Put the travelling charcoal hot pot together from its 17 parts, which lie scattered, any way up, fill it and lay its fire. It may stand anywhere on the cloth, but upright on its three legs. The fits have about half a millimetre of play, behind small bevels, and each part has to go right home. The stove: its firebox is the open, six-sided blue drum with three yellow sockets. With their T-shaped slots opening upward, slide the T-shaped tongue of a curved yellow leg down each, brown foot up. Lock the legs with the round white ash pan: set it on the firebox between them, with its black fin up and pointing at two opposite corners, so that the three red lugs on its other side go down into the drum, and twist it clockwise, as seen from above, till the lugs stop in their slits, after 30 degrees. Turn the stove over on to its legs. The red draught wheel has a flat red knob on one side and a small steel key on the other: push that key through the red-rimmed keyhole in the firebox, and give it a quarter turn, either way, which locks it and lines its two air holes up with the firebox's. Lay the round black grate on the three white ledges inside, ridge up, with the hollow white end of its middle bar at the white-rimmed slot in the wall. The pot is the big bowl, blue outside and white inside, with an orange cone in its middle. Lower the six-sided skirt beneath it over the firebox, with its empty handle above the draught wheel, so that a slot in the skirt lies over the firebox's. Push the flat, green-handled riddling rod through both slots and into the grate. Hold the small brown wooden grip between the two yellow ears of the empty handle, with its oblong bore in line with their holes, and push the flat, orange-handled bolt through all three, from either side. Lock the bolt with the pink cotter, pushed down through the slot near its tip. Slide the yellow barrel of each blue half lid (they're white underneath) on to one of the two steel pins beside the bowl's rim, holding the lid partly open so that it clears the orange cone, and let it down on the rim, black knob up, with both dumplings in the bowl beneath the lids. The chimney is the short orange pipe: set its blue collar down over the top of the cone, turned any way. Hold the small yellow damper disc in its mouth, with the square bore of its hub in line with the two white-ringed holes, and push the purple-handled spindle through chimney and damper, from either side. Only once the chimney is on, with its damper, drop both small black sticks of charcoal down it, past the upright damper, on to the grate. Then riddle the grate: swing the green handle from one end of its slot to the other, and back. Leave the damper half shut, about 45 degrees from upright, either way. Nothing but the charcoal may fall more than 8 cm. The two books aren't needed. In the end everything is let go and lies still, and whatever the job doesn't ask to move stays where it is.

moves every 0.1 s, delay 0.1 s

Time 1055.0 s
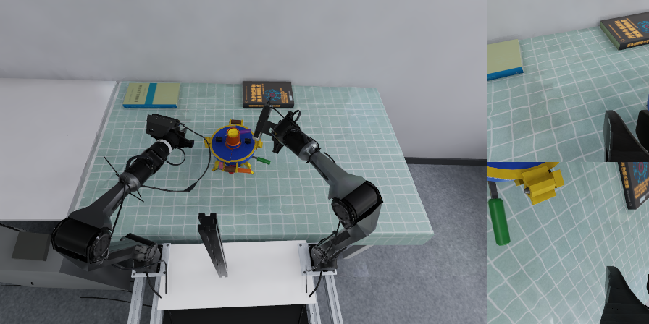C559 R536682393513578561536439571024 L447679394521545587596509472018

R507499498501504505500 L523506490512521509500
R502499499501502503500 L523506487512521509500
L525507483512521508500
L526507480512521507500
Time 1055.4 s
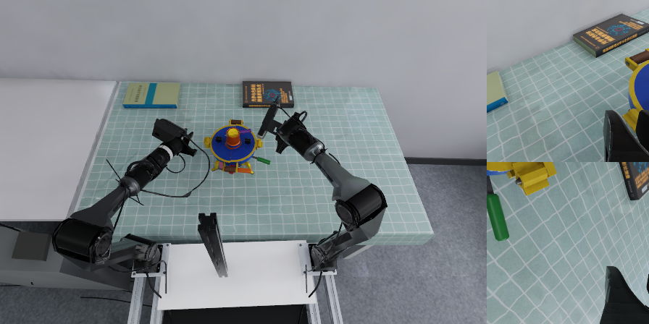C559 R539681392512579560541441569024 L454681391537536586586523454018

L526508477512522506500
L526508474511522505500
L526508470510522504500
L524508470509520503500
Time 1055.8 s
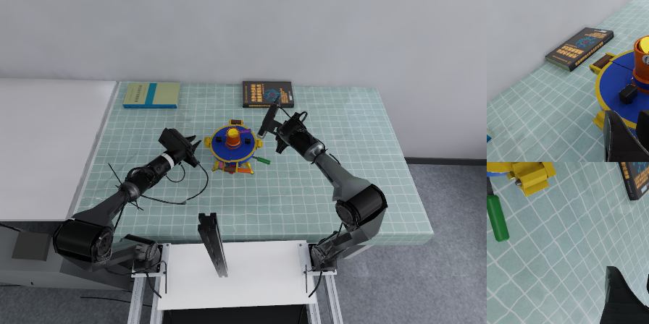C559 R539681392512579560542441569024 L462683384554529579571536439018

L519507474507516502500
L515505478505513501500
L512504480504511500500
L510504482503510500500
